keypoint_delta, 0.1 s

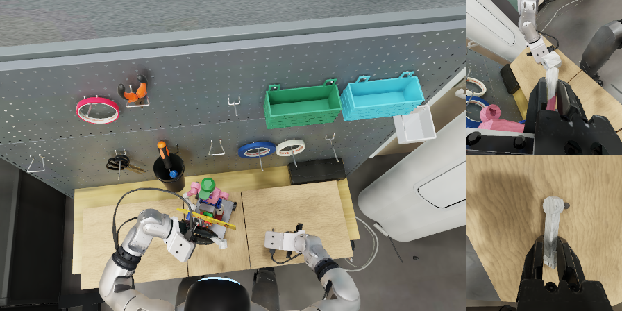R 181 1196 172, -25 93 27, 13 -24 96, 14. L -47 955 134, 86 50 -13, -45 62 -64, 15. Camera 1257, 1 93 36, 100 -1 0

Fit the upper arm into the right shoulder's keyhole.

R505499505504495521501501493 L500500500507491509493509490
